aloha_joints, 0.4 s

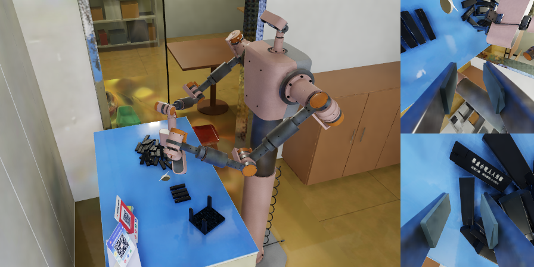R joints 148 -95 -130 -57 32 106 -13, 492 -103 43, 0 0 -100, 77 -64 0, 33. L joints -135 -97 102 -71 -57 117 -24, 508 140 219, -35 -64 -69, -14 -69 71, 29. Camera 825 1243 1141, -28 -78 -56, -94 34 0
[-2.356, -1.691, 1.785, -1.244, -0.995, 2.047, -0.415, 0.37, 2.577, -1.654, -2.269, -0.989, 0.560, 1.843, -0.226, 0.42]

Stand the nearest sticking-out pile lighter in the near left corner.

[-2.356, -1.691, 1.785, -1.244, -0.996, 2.047, -0.415, 0.38, 2.570, -1.652, -2.277, -0.971, 0.560, 1.819, -0.241, 0.33]
